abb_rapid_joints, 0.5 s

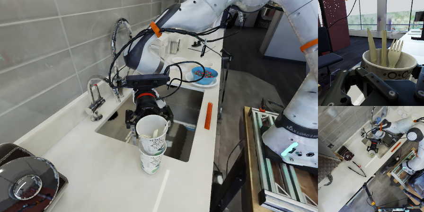R joints -22 46 31 -107 51 90 38, 436 298 179, -55 83 0, 83 55 -4, 82. Camera 326 568 500, 27 -75 -61, -93 -38 5
MoveAbsJ [-22.3,46.5,31.4,-107.0,50.7,90.3,38.3], vmax, fine, tool0;
g_MoveTo 81.6;

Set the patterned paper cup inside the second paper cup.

MoveAbsJ [-20.7,52.3,30.4,-103.5,49.7,92.3,34.9], vmax, fine, tool0;
g_MoveTo 81.1;
